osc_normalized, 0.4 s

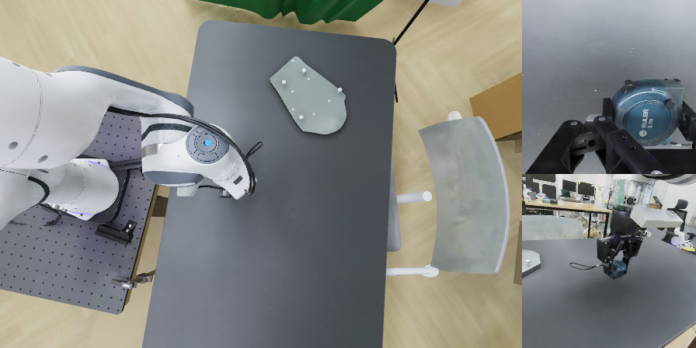R 391 118 84, -1 1 -100, -19 98 1, 61. Camera 506 14 875, -4 16 -99, 98 22 0

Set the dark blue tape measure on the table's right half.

[0.033, -0.116, 0.054, -0.002, 0.001, 0.041, 0.08]
